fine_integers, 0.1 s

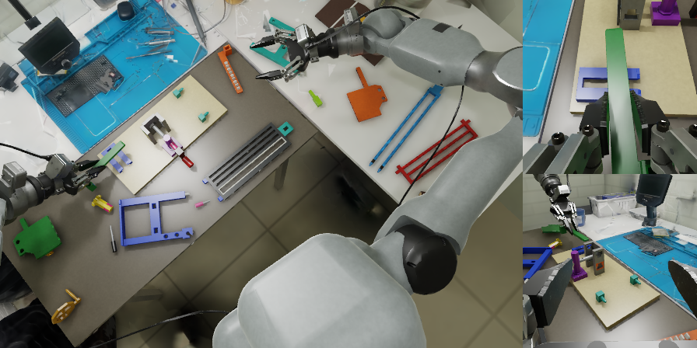R 531 -232 211, 40 90 -17, 92 -40 0, 81. L 570 216 71, 17 -69 -70, -96 -28 5, 18. Camera 98 34 1074, 22 -14 -96, -55 -84 0
53081,-23230,21125,-16582,-10820,-13960,8059,56993,21587,7144,20248,-14876,8062,1769

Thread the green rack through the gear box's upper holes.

53086,-23231,21122,-16569,-10829,-13963,7952,56438,18406,7899,19791,-15671,8185,0
